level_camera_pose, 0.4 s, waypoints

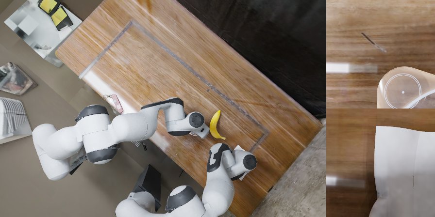R 387 1424 -158, -3 100 -1, 78 2 -63, 9. L 156 1379 17, 2 100 -6, 77 -6 -64, 4. Camera 1456, 0 100 8, 100 0 0
R597856211497600499578502437009 L539845254502600494577494436004

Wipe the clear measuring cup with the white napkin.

R598854213499600501576501435000 L541847256502600498576497435000
